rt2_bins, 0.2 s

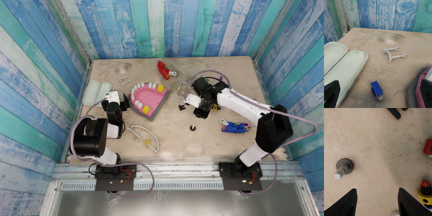R 273 -123 100, 17 8 -98, 88 -46 11, 45. L 373 327 107, 95 20 -23, 21 -98 0, 91. Camera -176 59 924, 50 1 -86, -1 -100 -2

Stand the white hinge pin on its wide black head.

0 123 132 127 125 135 137 130 128 128 128 128 128 128 0
